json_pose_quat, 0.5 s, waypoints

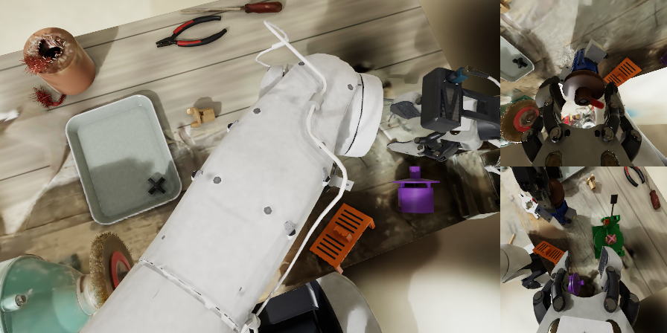R 432 -179 200, 33 64 -70, 89 -46 0, 55. L 428 1 156, -2 1 -100, -43 -90 0, 77. Camera 344 107 703, 19 -11 -98, -31 -95 4
{"right": {"position": [0.432, -0.179, 0.200], "rotation": [0.202, -0.788, -0.477, -0.333], "gripper": 0.055}, "left": {"position": [0.428, 0.001, 0.156], "rotation": [0.000, -0.976, 0.218, 0.011], "gripper": 0.077}}

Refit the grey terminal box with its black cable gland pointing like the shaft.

{"left": {"position": [0.430, -0.034, 0.160], "rotation": [0.001, -0.866, 0.499, 0.007], "gripper": 0.037}}
